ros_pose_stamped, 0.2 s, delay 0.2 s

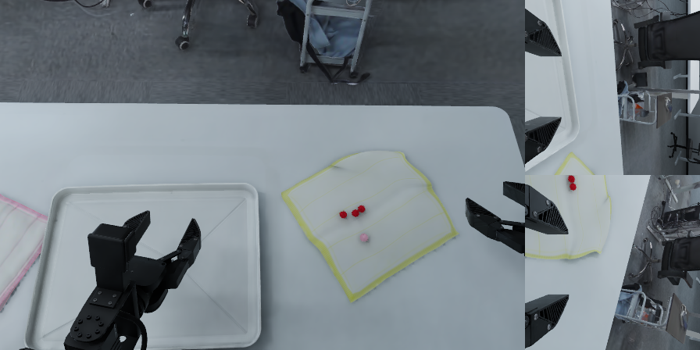R 469 -380 116, 76 34 -56, 41 -91 0, 72. L 415 144 129, 86 -18 -48, -19 -98 3, 72. Camera 152 -3 784, 47 0 -88, 0 -100 0
right_pose: {position: {x: 0.4691, y: -0.3795, z: 0.1162}, orientation: {x: -0.864, y: -0.184, z: -0.459, w: 0.096}}
right_gripper: {position: 0.0721}
left_pose: {position: {x: 0.4145, y: 0.1438, z: 0.1286}, orientation: {x: 0.857, y: -0.074, z: 0.507, w: 0.062}}
left_gripper: {position: 0.0719}

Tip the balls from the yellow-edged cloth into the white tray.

right_pose: {position: {x: 0.4938, y: -0.3639, z: 0.0989}, orientation: {x: -0.862, y: -0.193, z: -0.458, w: 0.100}}
right_gripper: {position: 0.0642}
left_pose: {position: {x: 0.4197, y: 0.0889, z: 0.1215}, orientation: {x: 0.862, y: -0.029, z: 0.503, w: 0.052}}
left_gripper: {position: 0.0647}
